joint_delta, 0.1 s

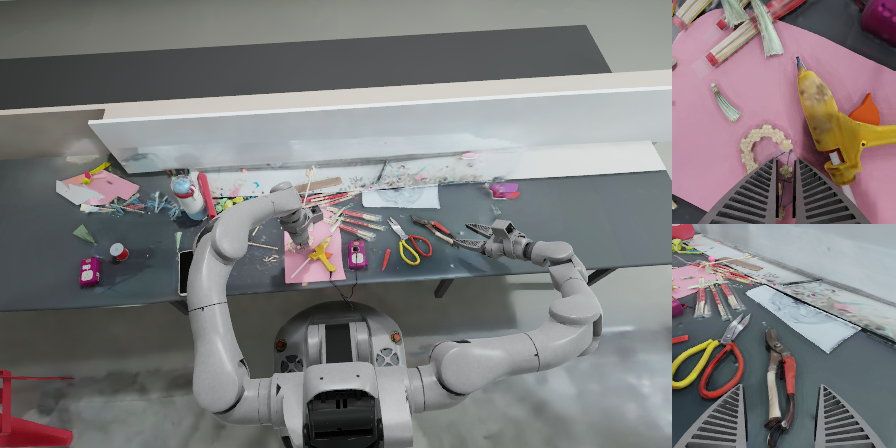R joints 38 -85 -155 -67 76 23 50, 527 -465 86, 58 55 -60, 69 -72 1, 69. L joints -37 12 140 -72 -92 44 -27, 560 93 23, 4 -8 -100, -91 -42 0, 14. Camera -81 0 1358, 47 -2 -88, -7 -100 -2

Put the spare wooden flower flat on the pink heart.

R500500500500500500500501 L501502499498499498502511
